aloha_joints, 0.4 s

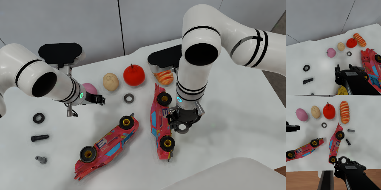R joints 68 92 -124 -84 76 102 64, 287 -113 160, -11 -3 -99, 0 -100 3, 37. L joints -62 -83 136 74 -74 -63 -36, 438 117 136, 26 -17 -95, -32 -95 8, 49. Camera 122 48 748, 43 -12 -89, -28 -96 0
[-1.080, -1.454, 2.367, 1.288, -1.290, -1.097, -0.634, 0.78, 1.188, 1.605, -2.168, -1.473, 1.327, 1.788, 1.118, 0.60]

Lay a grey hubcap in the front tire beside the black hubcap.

[-0.956, -1.349, 2.346, 1.303, -1.306, -1.049, -0.569, 0.80, 1.261, 1.759, -2.197, -1.396, 1.354, 1.801, 1.215, 0.00]
